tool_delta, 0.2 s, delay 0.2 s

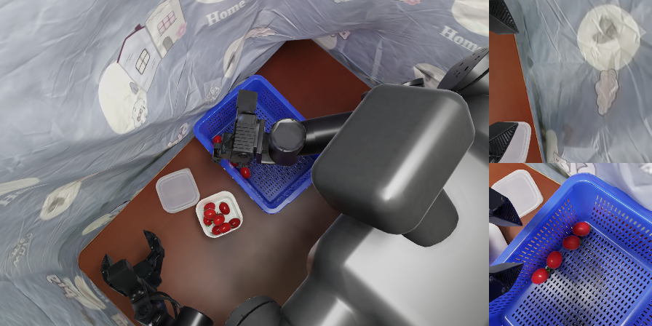R -39 1127 261, -17 98 -2, 98 17 -14, 47. L -298 1099 47, -44 58 69, 84 -1 54, 103. Camera 1273, 0 98 22, 100 0 0

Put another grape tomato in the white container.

R558504510497503524500
